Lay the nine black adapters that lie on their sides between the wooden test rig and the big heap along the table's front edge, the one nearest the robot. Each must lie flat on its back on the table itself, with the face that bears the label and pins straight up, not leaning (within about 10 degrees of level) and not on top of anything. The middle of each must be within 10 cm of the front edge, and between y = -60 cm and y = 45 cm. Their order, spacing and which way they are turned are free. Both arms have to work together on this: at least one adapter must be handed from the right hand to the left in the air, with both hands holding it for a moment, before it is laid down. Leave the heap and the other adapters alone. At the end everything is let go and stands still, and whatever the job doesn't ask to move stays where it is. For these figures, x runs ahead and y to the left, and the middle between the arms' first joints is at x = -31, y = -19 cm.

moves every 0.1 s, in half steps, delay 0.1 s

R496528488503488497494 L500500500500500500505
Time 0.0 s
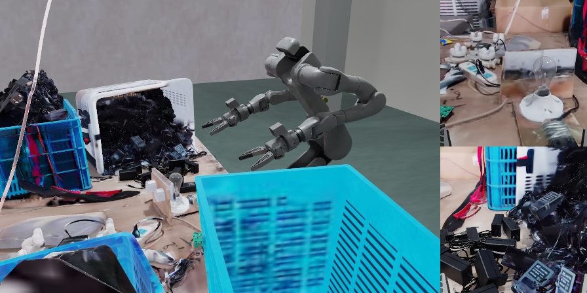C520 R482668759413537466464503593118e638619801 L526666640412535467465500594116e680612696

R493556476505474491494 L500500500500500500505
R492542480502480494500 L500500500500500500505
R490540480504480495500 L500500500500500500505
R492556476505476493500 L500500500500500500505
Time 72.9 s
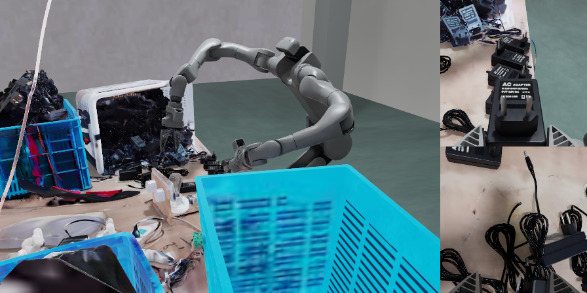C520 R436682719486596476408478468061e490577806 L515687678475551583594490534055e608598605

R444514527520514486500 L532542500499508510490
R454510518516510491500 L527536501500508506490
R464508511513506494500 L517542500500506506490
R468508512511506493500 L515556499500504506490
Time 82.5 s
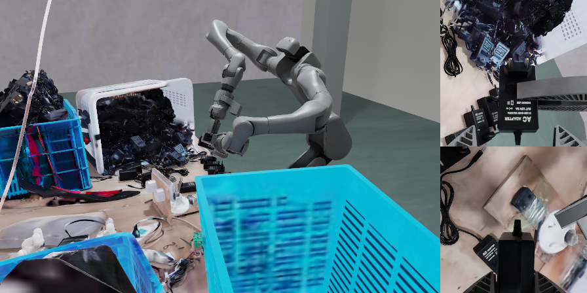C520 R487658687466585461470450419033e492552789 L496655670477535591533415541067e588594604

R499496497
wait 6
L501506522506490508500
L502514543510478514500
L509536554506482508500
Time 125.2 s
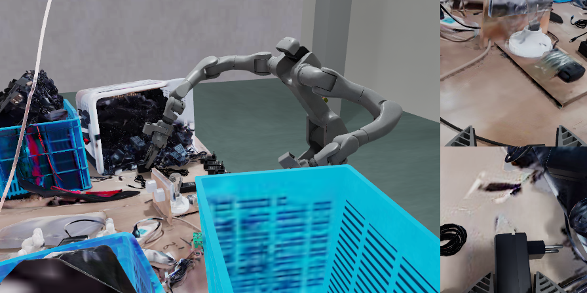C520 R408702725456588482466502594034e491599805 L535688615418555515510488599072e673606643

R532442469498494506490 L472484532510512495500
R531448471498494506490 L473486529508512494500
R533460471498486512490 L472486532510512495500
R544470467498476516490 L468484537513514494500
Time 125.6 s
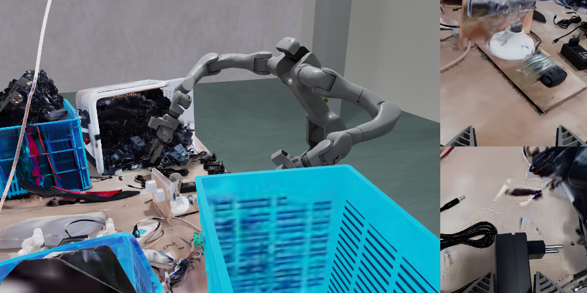C520 R416693719453585478459501591034e492596810 L531686621421556525516481597072e668605636

R549478468500470519490 L465482541513516492500
R551484469498468518490 L463482540513516492500
R553486470498468518490e526516541 L463482540513516492500
R550486471499468521490e527518539 L464482542513516492500
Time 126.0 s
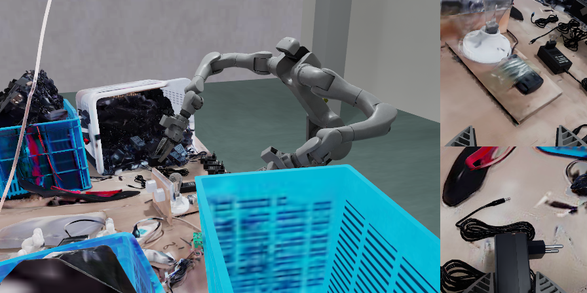C520 R426689712448578467439493579034e496596817 L524684628428558538525471592072e659604627

R559494472500466519490 L462480542513516494500
R561494472498466516490 L463480540511516493500
R557492471498468518490 L463478538512514491500
R557492471500468519490 L463478540513514492500
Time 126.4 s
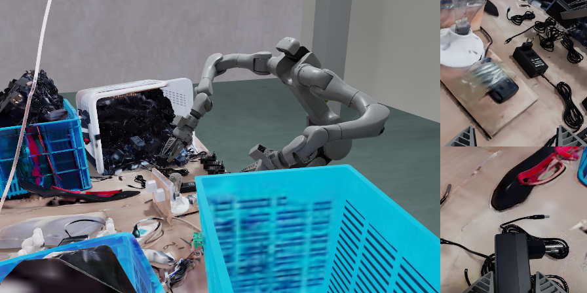C520 R436688707447572455425485564034e500598823 L519682636435558549531462587072e649602619

R558490467498468518490 L463478540513516494500
R556488469498468518490 L462476535511516493500
R557490469500468519490 L463474534511516493500e428484470
R557490469500468519490 L463474534510514495500e428488475
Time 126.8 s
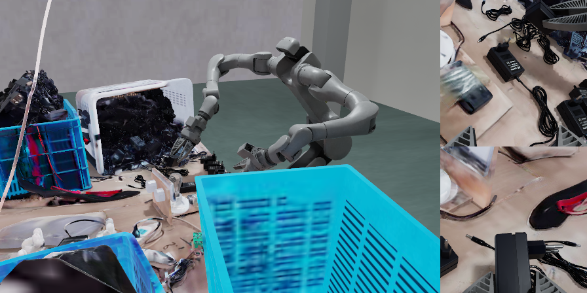C520 R449686700450563441414472542034e505600828 L513681646446557562537450578072e634597612

R557490469498466516490e522516521 L459466522509510499500
R556488469498466516490e523516519 L468470514506508500500
R556492473500468519490 L473474512504508501500e463504489
R557492469500468519490 L474476514504508499500e469522491
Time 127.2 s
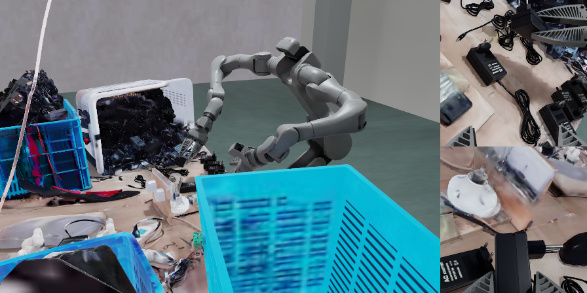C520 R460683693458557429411459519034e508602831 L509678651452555569540444572072e622595608

R560492468498468518490 L468472514506506500500
R558488467498466518490 L466470512506506502500
R560488468498466516490 L471472511504508501500
R556486469498468518490 L473474512504508499500e471542498
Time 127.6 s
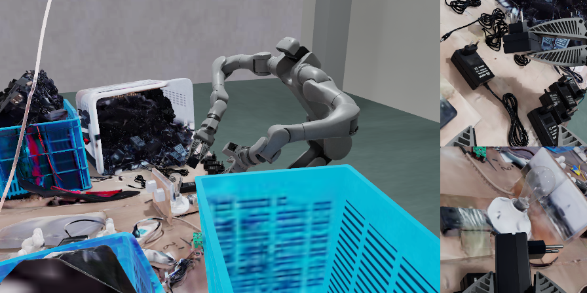C520 R471682688469553421414449500034e510602832 L505677654457553573542440568072e617598607

R551486469497468520490 L471472515506506500500e468546500
R547488470498470516490 L473476522509506499500
R531490479500480511490 L483486513504506499500
R526490481499484510490 L480482508504504501500
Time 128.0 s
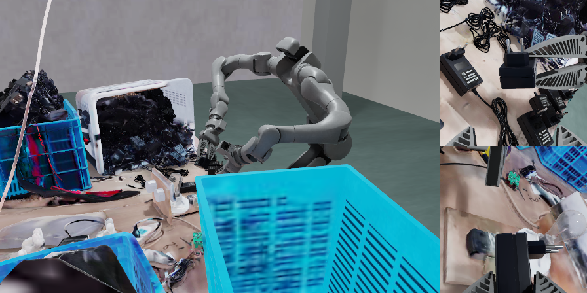C520 R482681682481550415423439482034e509602832 L501674658462550578544436563072e610605606

R525492483499484510490 L486488510
R522494485499486508490 L488488509503504499500
R517492487499488508490 L493492508
R514494490500490506490 L490488505503502499500
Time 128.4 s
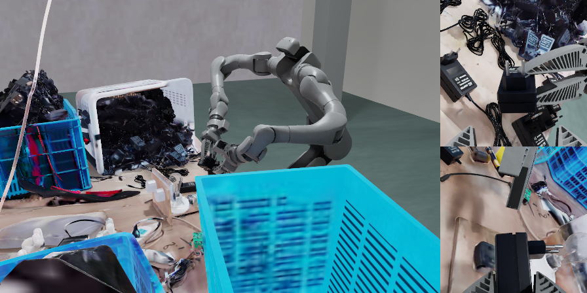C520 R487680679486548414429435475034e508602831 L499673660464549579545435561072e607606606

R509496493499492504490 L494494504
R509496493499494504490 L495494502
R511496493498494506490 L497496503502502501500
R511496493498492506490 L496498505
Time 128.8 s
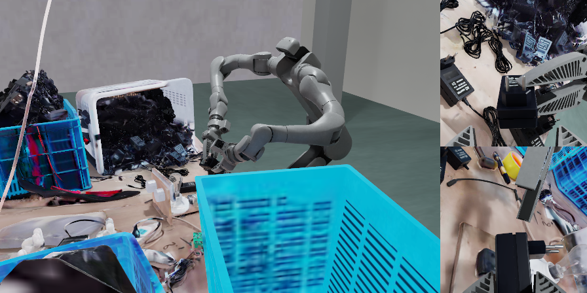C520 R488679678489548413432433472034e507602830 L499672660465548580545434560072e605607606

R511494493499492504490 L494494504503502499500
R508496494 L495494502e487486495
R503496497 L496494501e491486497
L493488495
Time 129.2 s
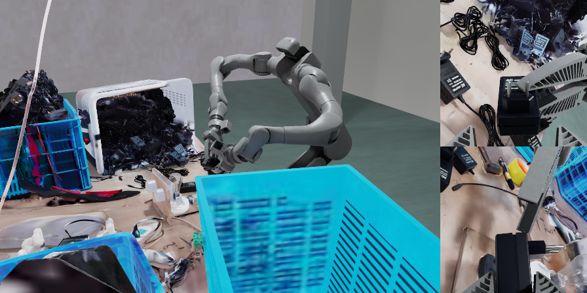C520 R490679677491548412433432470034e507602830 L498673661467548581545433558072e603607606

L496492499
L498492499
L498492499
L497492501
L497494501
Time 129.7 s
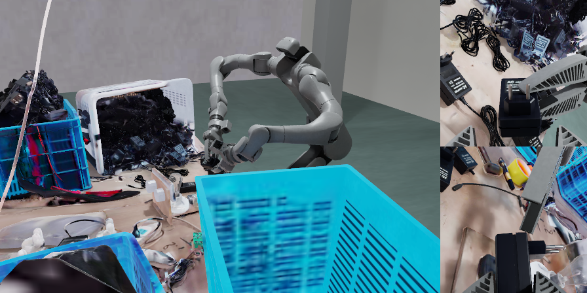C520 R490679677491547412434431470034e507602830 L498672661466548581545433559072e603606606

L497494501
L497494501
L497494501
L497492501
L499494502
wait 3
L490508528495504496500
L480520552493506491500
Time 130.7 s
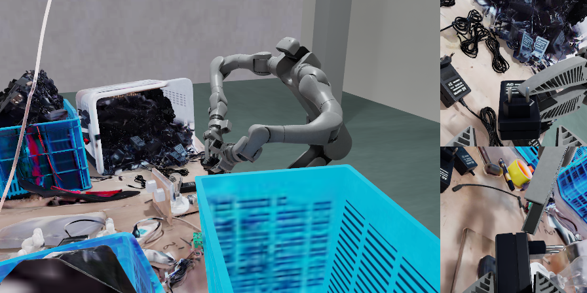C520 R490679677491547412434431470034e507602830 L498672662467548581545433559072e602606606

L485512543494506494500
L484512535
L484526539496502499500
L492524535e482504502
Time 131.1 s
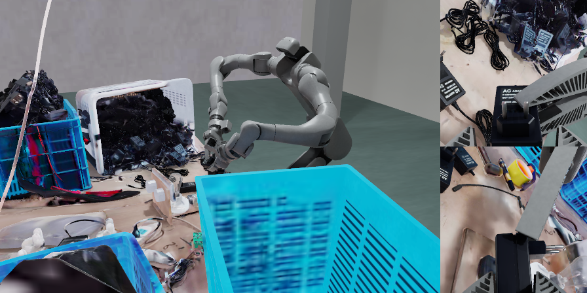C520 R490679677491547412434431470034e507602830 L494676670470552580544433560072e597609606

L495514521e488492498
L492498504499500502460
L497496501500500500460
L500500500500500500460
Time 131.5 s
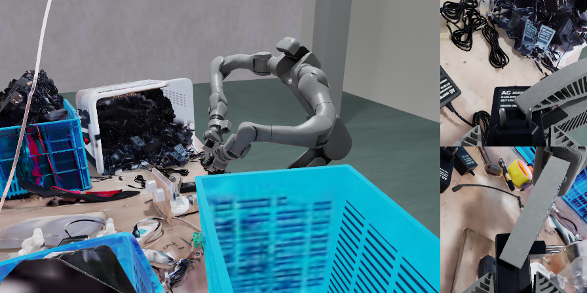C520 R490679677491547412434431470034e507601830 L493678674471553580544433560058e594610607

L502500501500500500460
L502500501500500500460
R500500500500500500516
R500500500500500500516
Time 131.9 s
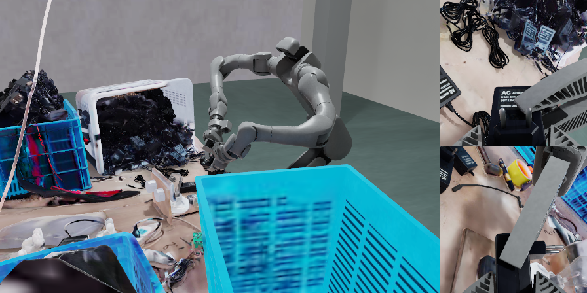C520 R490679677491547412434431470034e507601830 L493678674471553580544433560058e595610607

R500502500500500500515
hold
hold
hold
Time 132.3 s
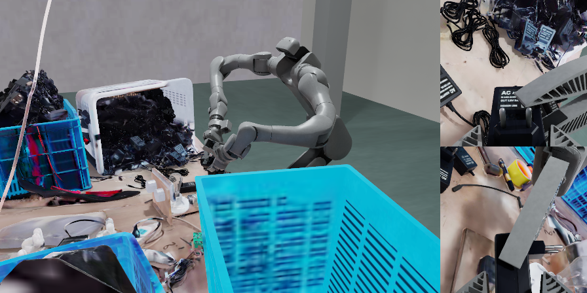C520 R490679677491547412434431470047e509601831 L493679674471553580544433560057e595610607

hold
R502486526
R505470553
R501462558
R495464545 L517504476495494502490
R494468536 L534506452489488507490
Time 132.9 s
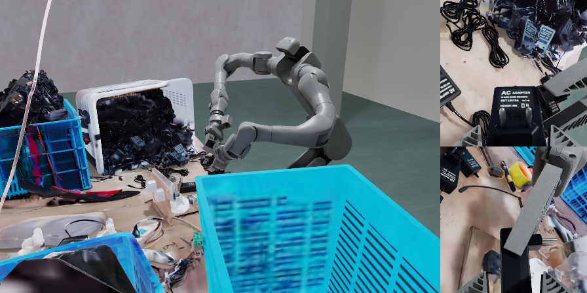C520 R491674686491547412434431469047e516600838 L493678673470553579544434561057e596609606

R495476528 L542518451490490505490
R495484520 L546526459490492503490
R500488513 L542520458490490503490
R503490510e511488506 L545522456490490503490
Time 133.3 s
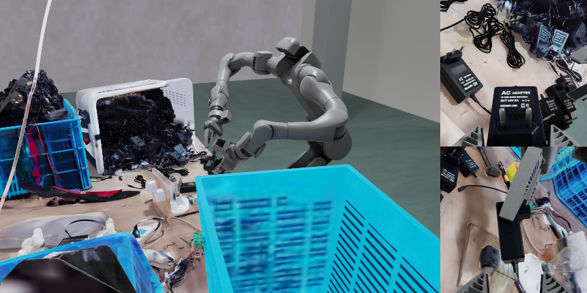C520 R490670691491547412434431470047e523599843 L499678662459556572543442569057e611601606

R501490509e509488505 L547528457490492503490e558472510
R486476504 L550530460491492501490e560494515
R492486510 L558540467494490498490
R498492512 L560544468494490498490
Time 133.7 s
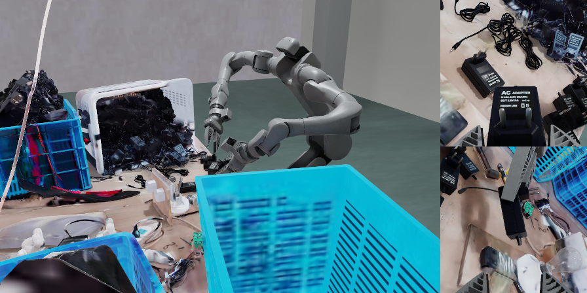C520 R490668693491547412434431470047e525597844 L503677653451558566542449575057e621596608

R499490510 L556542467494490500490e574548526
R492484506 L556536460493490502490e580556532
R487480502 L554522453492488506490
R489486500 L554522449492486506490
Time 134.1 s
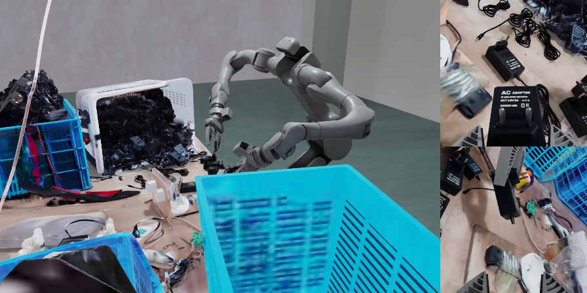C520 R492668695492548412433432469047e527596845 L512681643444560557538457582057e636602613

R491488501 L557526452492486506490
R495494502 L554522449491486507490
R493490502 L552520448491486507490
R497494503 L551520446489486507490
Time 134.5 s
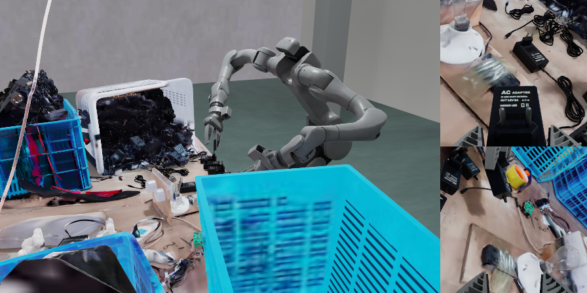C520 R491667695492547412434432469047e528595845 L521683632435560547532466588057e650607621

R493490502 L551518446489486507490
R494492500 L551516446489486507490
R496494501 L550516443488486509490
R497496503 L550516443488488509490
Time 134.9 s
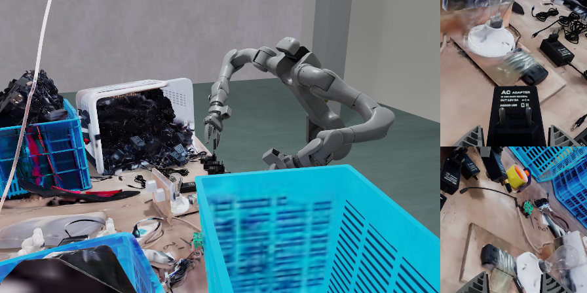C520 R491666696491547412434431470047e528594845 L529685620427559535525475594057e661608630

R495494502 L550514441488486509490
R495492502 L549516439488486509490
R497494501 L551516439489486507490
R494490500 L550514437489486507490
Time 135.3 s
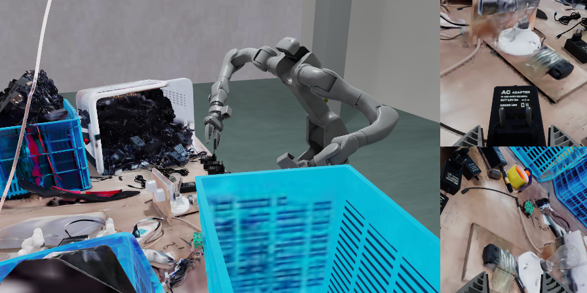C520 R491666697491547412434432469047e529593845 L538686608421556523518485597057e669610639

R497496503 L551516439488486509490
R497494503 L552518438488484509490
R496492501 L548518441489484507490
R496492501 L543536449491488507490
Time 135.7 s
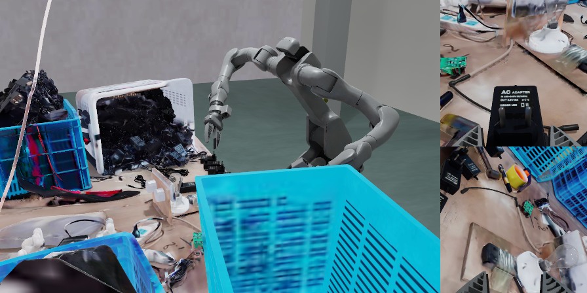C520 R490665697491547412434431470047e529593845 L546688596415552511509494599057e672613646

R499496504 L537552454492490506490
R497496503 L523542470495492502490
R496494501 L509540486
R499496502 L506548496
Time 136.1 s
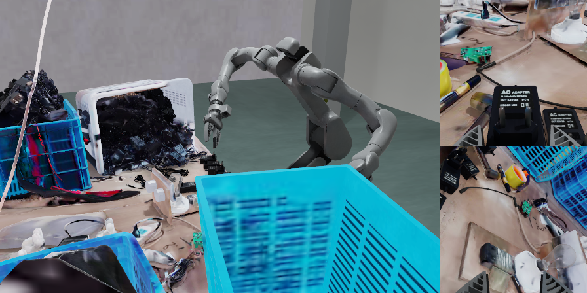C520 R490665698491547412434431470047e530592846 L552697589413549503503499600057e672618650

L504548495
R496494501 L504538495
L503532497
Re498496499 L503524499
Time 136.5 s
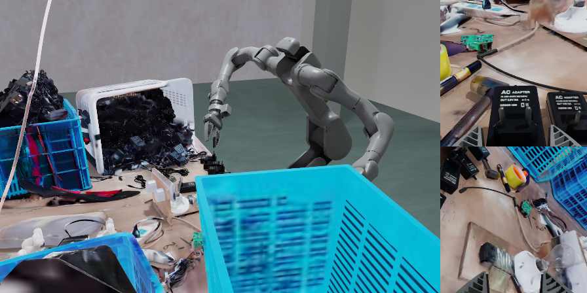C520 R490664698491547412435431470047e530592846 L552704588413549503502499600057e670621649

L503522499
R499498502 L503520499
L502520501
L501518503
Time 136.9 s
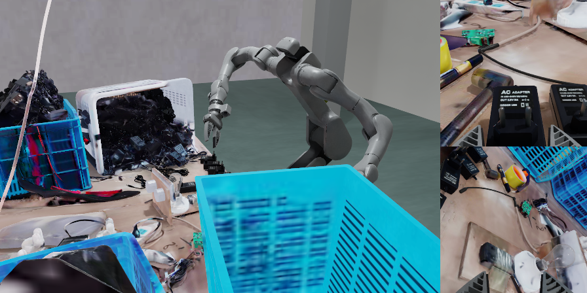C520 R490664698491547412434431470047e530591846 L552707588413549502502499600057e669623649

L503518503
R501498503 L503518503
L503518503
L503512503
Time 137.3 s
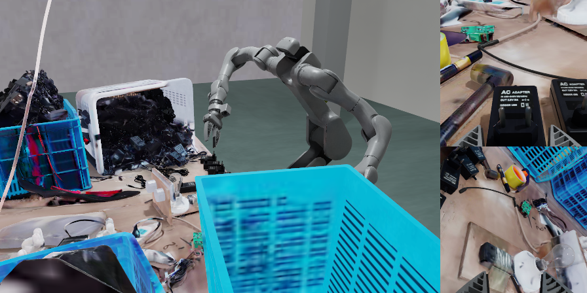C520 R490664698491547412434431470047e530591846 L552708588413549502502499600057e668624648

L503508503
L503508503
L503508503
L503508503
L503508503
L503508503
L501506503
